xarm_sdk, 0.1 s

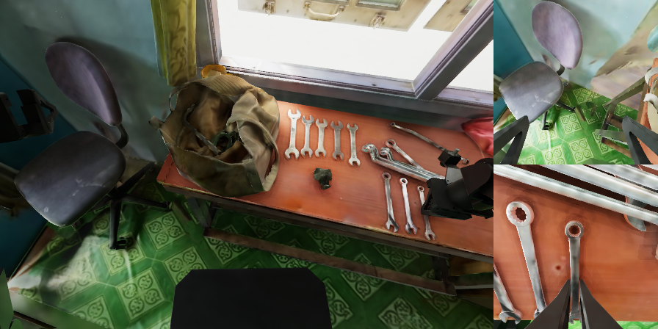R 375 -402 12, 0 0 -100, -22 -98 0, 9. L 491 412 210, 75 16 -65, 21 -98 0, 99. Base. Camera 219 25 501, 50 -2 -87, -2 -100 1
right.set_servo_cartesian([374.5, -402.1, 12.3, -179.9, -0.2, -12.8])
right.set_gripper_position(80)
left.set_servo_cartesian([490.7, 412.0, 210.3, 180.0, -49.8, 12.3])
left.set_gripper_position(845)
base.move(0.0, 0.0, 0.0)

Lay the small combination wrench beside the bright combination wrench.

right.set_servo_cartesian([376.0, -399.3, 12.8, -179.5, -0.1, -12.5])
right.set_gripper_position(200)
left.set_servo_cartesian([490.7, 412.0, 210.2, 179.9, -49.8, 12.4])
left.set_gripper_position(844)
